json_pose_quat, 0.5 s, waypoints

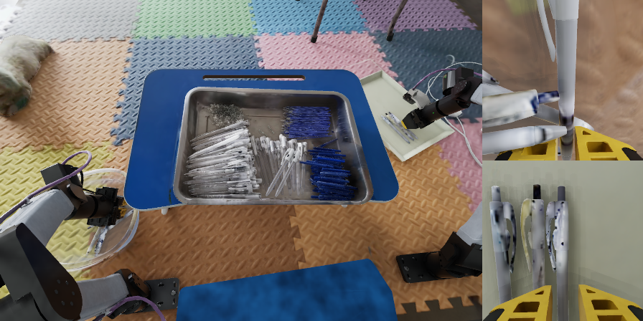R 477 -522 -207, 27 13 -95, 41 -91 -1, 14. L 239 468 -216, 26 -22 -94, 93 -20 31, 7. Camera 20 170 474, 45 -8 -89, -9 -99 5
{"right": {"position": [0.477, -0.522, -0.207], "rotation": [0.038, -0.967, -0.206, -0.146], "gripper": 0.014}, "left": {"position": [0.239, 0.468, -0.216], "rotation": [0.170, 0.774, 0.609, 0.034], "gripper": 0.007}}

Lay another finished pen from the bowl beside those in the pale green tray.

{"right": {"position": [0.476, -0.523, -0.158], "rotation": [0.034, -0.967, -0.207, -0.146]}, "left": {"position": [0.245, 0.469, -0.196], "rotation": [0.168, 0.774, 0.610, 0.032], "gripper": 0.000}}
